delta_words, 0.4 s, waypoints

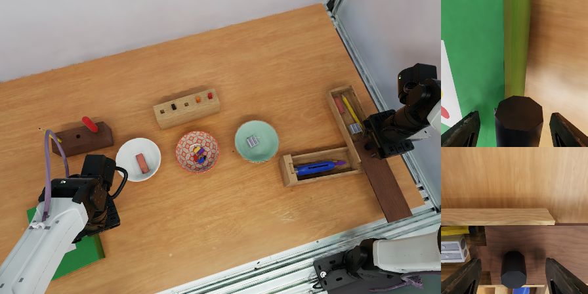R 385 680 226, 0 100 -2, 27 -1 -96, 54. L -308 711 28, -36 92 -17, 83 40 39, 57. Camera 759, 0 95 31, 100 0 0

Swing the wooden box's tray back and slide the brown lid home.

R right 0 tipaway 0 close 40 L right 3 down 3 near 1 tipright 2 close 1
